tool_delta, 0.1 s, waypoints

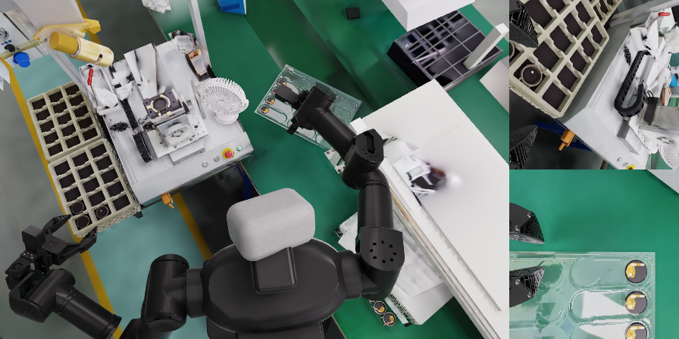R 130 1335 638, -20 97 12, 51 0 86, 28. L -556 1150 230, 32 58 75, 92 0 -39, 92. Camera 1366, -1 95 33, 100 2 0

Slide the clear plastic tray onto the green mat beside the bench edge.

R500502505500500500499
